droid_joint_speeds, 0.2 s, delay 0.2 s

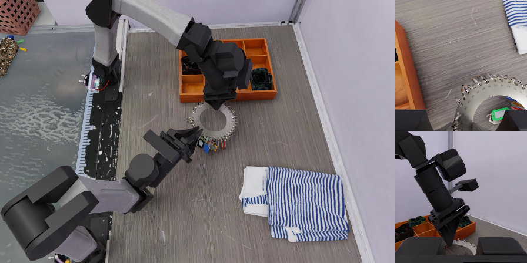R joints 41 94 24 79 -4 0, 315 -19 156, 70 70 15, 70 -71 1, 10. L joints -26 109 89 -43 1 -8, 384 110 94, 40 -22 -89, -33 -94 8, 27. Camera 291 -361 832, 3 45 -89, 100 -7 0

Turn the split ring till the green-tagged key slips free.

[0.00, -0.01, 0.00, -0.02, 0.00, 0.00, 0.85, 0.01, 0.02, 0.03, 0.01, 0.01, 0.03, 1.00]
